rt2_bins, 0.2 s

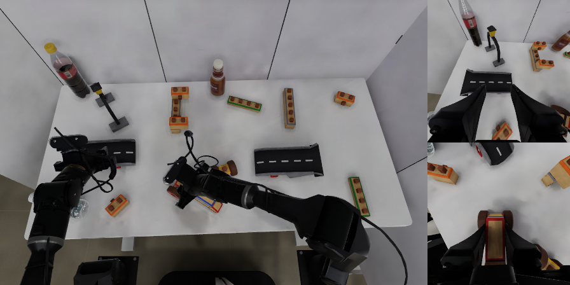R 237 100 62, 27 45 -85, 85 -52 -1, 31. L 299 332 184, 73 6 -68, 8 -100 0, 47. Camera 2 13 852, 43 -1 -90, -2 -100 0

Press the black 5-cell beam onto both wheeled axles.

0 128 128 128 127 128 128 133 128 128 128 128 128 128 134
